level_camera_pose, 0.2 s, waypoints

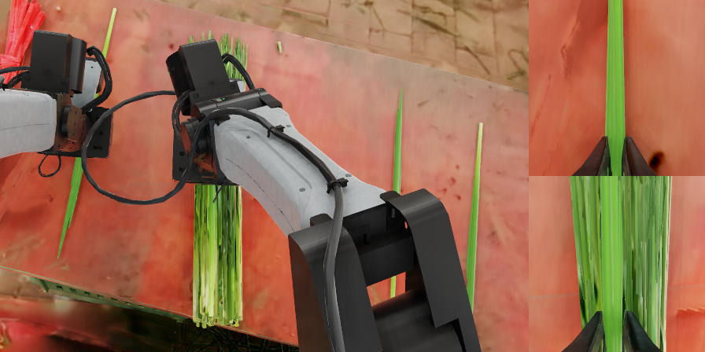R 16 649 388, -1 92 39, 100 -1 4, 14. L -170 704 456, 1 87 50, 100 1 -2, 11. Camera 718, 11 86 50, 99 -13 0
R504662347499592539600499504014 L457676364501587550600501498011

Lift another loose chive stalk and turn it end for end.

R504662347499592539600499504025 L457677363501588548600500498007
